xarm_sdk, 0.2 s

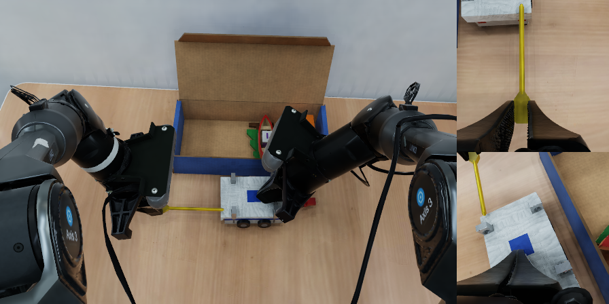R 297 -13 52, -4 62 -78, 93 -26 -26, 0. L 264 158 57, 1 -34 -94, -100 -4 0, 15. Camera -30 23 655, 56 4 -83, 7 -100 0
right.set_servo_cartesian([296.9, -12.9, 52.4, -161.9, -34.5, 63.9])
right.set_gripper_position(0)
left.set_servo_cartesian([264.4, 157.9, 56.8, 179.8, -20.1, -87.7])
left.set_gripper_position(127)

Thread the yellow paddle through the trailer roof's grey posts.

left.set_servo_cartesian([265.5, 158.6, 57.9, 180.3, -20.1, -87.7])
left.set_gripper_position(0)
